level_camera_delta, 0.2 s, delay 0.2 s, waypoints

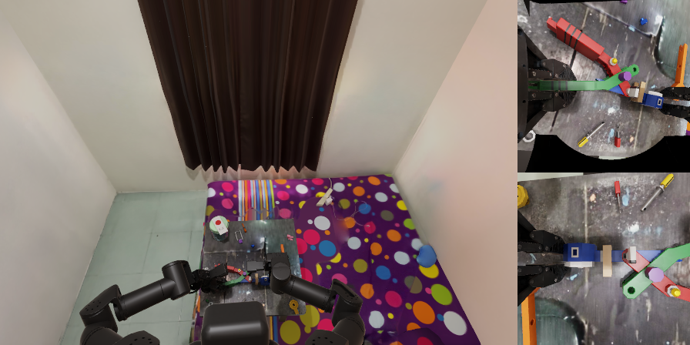R 98 1313 442, 0 100 0, -3 0 100, 16. L -128 1307 404, 48 86 16, 30 1 -96, 16. Camera 1335, 2 76 65, 100 -2 0

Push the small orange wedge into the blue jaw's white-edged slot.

R512461517505509506501 L499501499500500500484
